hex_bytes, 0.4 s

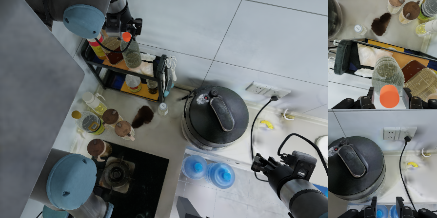R 325 593 21, 13 88 46, 96 0 -28, 35. L -140 553 469, 1 99 15, -100 0 5, 51. Camera 1020, 0 95 31, 100 0 0

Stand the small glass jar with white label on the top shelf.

80080080080080080097D8498006FC8008008006C7
